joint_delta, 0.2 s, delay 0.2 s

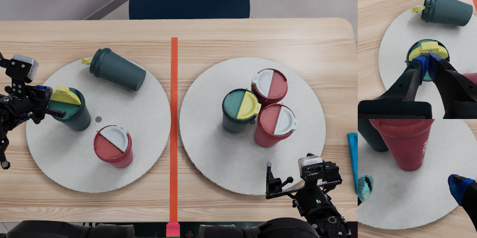R joints -44 41 8 94 33 13 8, 219 -267 116, 84 19 -50, 21 -98 -1, 90. L joints -1 -73 9 101 -74 -3 40, 338 272 233, 65 -22 -73, -28 -96 3, 0. Camera 16 -22 964, 34 2 -94, 2 -100 -1

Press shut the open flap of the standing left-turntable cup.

R500500500500500500500501 L239588634477554596803500
